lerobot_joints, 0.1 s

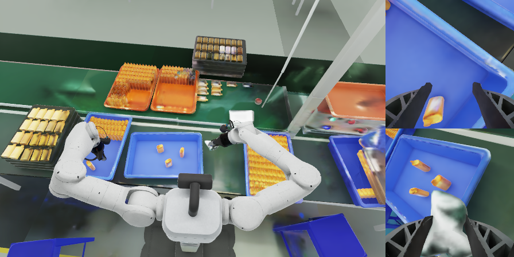R joints 17 -26 -20 -109 130 53 -6, 408 -89 215, 12 62 -78, 49 -72 -50, 41. L joints 110 26 -78 -83 -40 17 -63, 332 536 144, 0 0 -100, -85 -52 0, 57. Camera -189 10 1273, 55 1 -83, 5 -100 2
{"right_j1.pos": 16.6, "right_j2.pos": -26.1, "right_j3.pos": -19.9, "right_j4.pos": -109.0, "right_j5.pos": 130.0, "right_j6.pos": 52.8, "right_j7.pos": -6.3, "right_grip.pos": 50, "left_j1.pos": 109.5, "left_j2.pos": 25.6, "left_j3.pos": -78.3, "left_j4.pos": -82.6, "left_j5.pos": -40.1, "left_j6.pos": 16.6, "left_j7.pos": -62.9, "left_grip.pos": 69}

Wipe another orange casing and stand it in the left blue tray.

{"right_j1.pos": 16.6, "right_j2.pos": -26.1, "right_j3.pos": -19.9, "right_j4.pos": -109.0, "right_j5.pos": 130.0, "right_j6.pos": 52.8, "right_j7.pos": -6.3, "right_grip.pos": 0, "left_j1.pos": 111.7, "left_j2.pos": 28.5, "left_j3.pos": -84.2, "left_j4.pos": -92.1, "left_j5.pos": -40.6, "left_j6.pos": 20.6, "left_j7.pos": -60.5, "left_grip.pos": 71}
